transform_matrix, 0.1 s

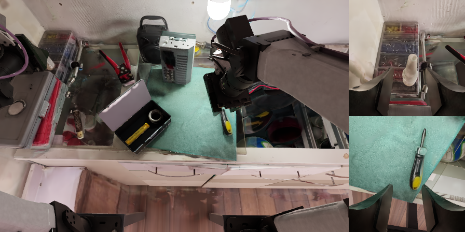R 308 -137 82, 23 8 -97, 24 -97 -3, 46. L 468 412 139, 97 0 -25, 1 -100 1, 51. Camera 59 -13 567, 43 2 -90, 1 -100 -2
right matrix: 0.943 0.236 0.233 0.308 0.223 -0.971 0.085 -0.137 0.246 -0.028 -0.969 0.082; gripper: 0.046
left matrix: 0.251 0.006 0.968 0.468 0.007 -1.000 0.004 0.412 0.968 0.006 -0.251 0.139; gripper: 0.051

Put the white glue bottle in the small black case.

right matrix: 0.943 0.165 0.288 0.312 0.157 -0.986 0.049 -0.150 0.292 -0.001 -0.956 0.081
left gripper: 0.050
